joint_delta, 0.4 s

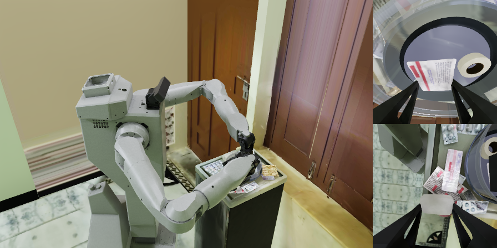R joints -86 -60 88 108 -17 -6 87, 490 -184 63, -23 26 -94, 75 66 -1, 61. L joints 92 26 -98 -96 -8 28 87, 579 -10 31, 13 13 -98, -74 67 -1, 67. Torso joints -502. Base. Head -6 47. Camera 311 -1475 1309, -3 82 -56, 100 4 0

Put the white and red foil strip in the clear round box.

R500500500500500500500495 L498500498503500500500515 B500500500 E500501
